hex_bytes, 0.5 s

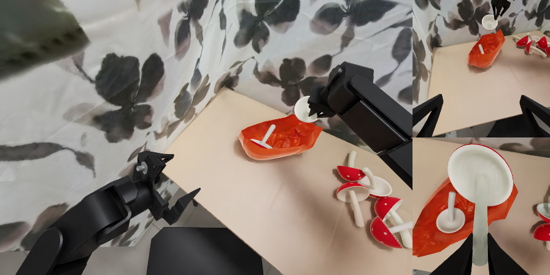R 355 461 360, 6 99 13, 91 0 -41, 16. L -46 400 137, 71 42 57, 63 0 -78, 99. Base. Camera 688, 2 86 50, 100 -2 0

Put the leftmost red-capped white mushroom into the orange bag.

733766A616CF8BCA5EFD48008008008008008000278008007FC
